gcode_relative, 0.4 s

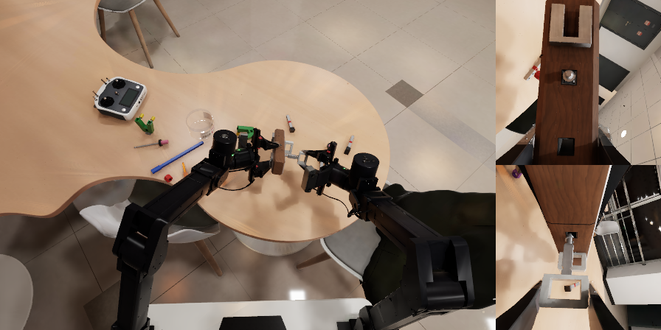R 458 -174 145, 66 69 -30, 53 -14 83, 41. L 477 -88 149, 30 -91 -30, 49 -12 86, 52. Camera 48 6 877, 48 -1 -88, -3 -100 -1

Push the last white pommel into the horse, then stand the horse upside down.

T1 G91 G1 X1.0 Y5.1 Z0.4 A0.0 B0.0 C0.0 S30.4
T2 G91 G1 X0.8 Y0.6 Z-0.2 A0.1 B0.0 C0.2 S40.6
